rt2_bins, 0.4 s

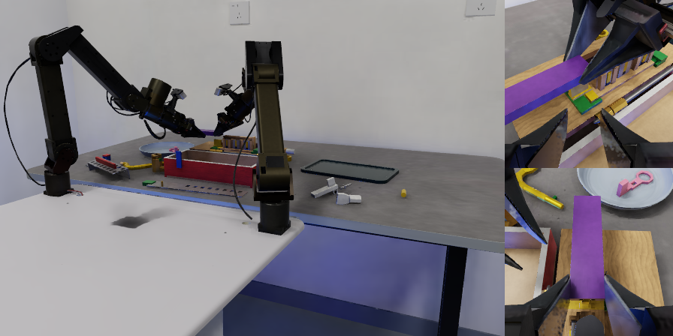R 427 55 114, 1 71 -70, 100 0 1, 28. L 369 92 113, 70 -51 -50, -59 -81 0, 28. Camera -817 -631 371, 88 40 -26, 41 -91 -1

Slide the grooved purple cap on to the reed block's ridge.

0 128 125 125 130 133 125 255 128 128 128 128 128 128 172
